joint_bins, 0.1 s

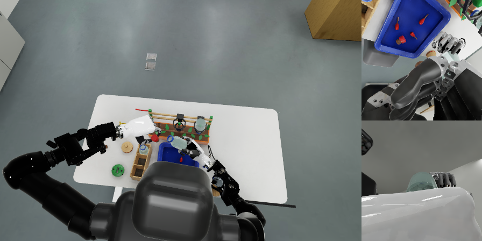R joints 13 -9 50 69 -44 33 28, 342 -25 227, -7 55 83, 90 39 -19, 49, tips -37 123 192, -34 193 197, -41 131 146, -61 134 136, -82 139 129. L joints -81 63 -2 -112 86 -1 -11, 342 93 284, -28 -55 -79, 59 -75 32, 28, tips 52 111 186, 56 175 196, 56 125 144, 76 130 135, 97 134 126. Camera -5 -34 1180, 44 2 -90, 8 -100 2

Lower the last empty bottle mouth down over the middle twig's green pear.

133 117 129 140 119 122 119 1 128 128 128 128 128 128 128 128 128 128 128 128 128 128 128 130 125 134 137 142 127 121 0 128 128 128 128 128 128 128 128 128 128 128 128 128 128 128
